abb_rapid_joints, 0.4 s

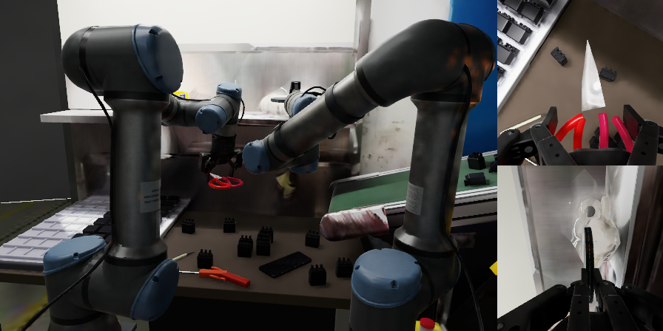R joints -42 -89 -124 34 50 89, 576 -112 482, 99 15 0, 0 0 -100, 10. L joints -100 -97 -103 -56 103 -43, 555 121 228, 27 17 -95, 55 -83 0, 78. Camera -664 -136 572, 96 12 -23, 13 -99 0
T_ROB_R: MoveAbsJ [-41.9,-88.8,-124.4,33.6,50.2,89.0], vmax, fine, tool0;
T_ROB_R: g_MoveTo 9.5;
T_ROB_L: MoveAbsJ [-100.3,-97.2,-103.4,-55.9,102.8,-43.3], vmax, fine, tool0;
T_ROB_L: g_MoveTo 78.4;

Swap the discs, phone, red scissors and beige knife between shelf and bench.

T_ROB_R: MoveAbsJ [-37.0,-94.6,-115.7,30.5,57.1,89.2], vmax, fine, tool0;
T_ROB_R: g_MoveTo 0.0;
T_ROB_L: MoveAbsJ [-96.2,-104.8,-115.7,-35.1,101.2,-37.3], vmax, fine, tool0;
T_ROB_L: g_MoveTo 38.3;
